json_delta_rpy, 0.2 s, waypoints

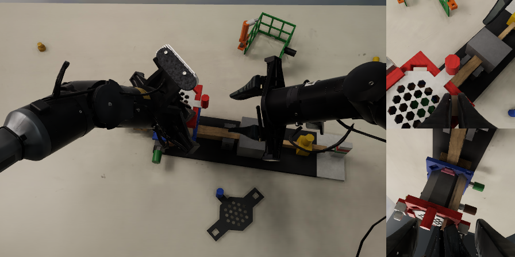R 285 -64 181, 26 66 -70, -96 7 -29, 56. L 295 24 167, 37 -53 -77, -82 -58 0, 7. Camera -4 23 705, 44 -2 -90, -1 -100 1

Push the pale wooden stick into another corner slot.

{"right": {"position": {"x": 38.1, "y": -44.2, "z": -19.9}, "rotation": {"roll": -1.0, "pitch": 2.9, "yaw": -4.0}, "grip": 0.32}, "left": {"position": {"x": 0.2, "y": 0.1, "z": -1.5}, "rotation": {"roll": 0.0, "pitch": 0.0, "yaw": -0.2}, "grip": 0.13}}
